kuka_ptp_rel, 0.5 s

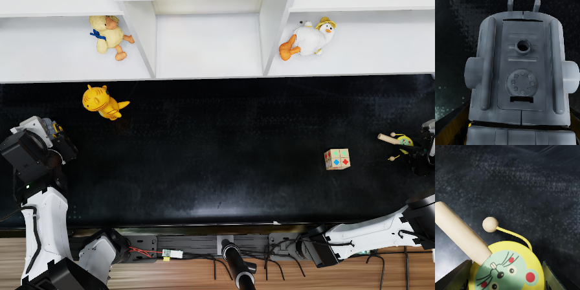R joints -64 117 79 -53 -44 -86, 262 -530 62, 62 30 -73, 37 -92 -7, 49. L joints 32 66 31 -10 3 2, 275 412 91, 62 34 -71, 48 -88 0, 60. Camera 58 -2 880, 25 -2 -97, -2 -100 1

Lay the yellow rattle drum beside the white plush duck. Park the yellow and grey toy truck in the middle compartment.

R: PTP_REL {A1 0.03, A2 0.31, A3 0.50, A4 -0.52, A5 0.13, A6 0.03}
R: GRIP(21.8)
L: PTP_REL {A1 -0.20, A2 0.09, A3 0.08, A4 0.03, A5 -0.35, A6 -0.06}
L: GRIP(32.7)
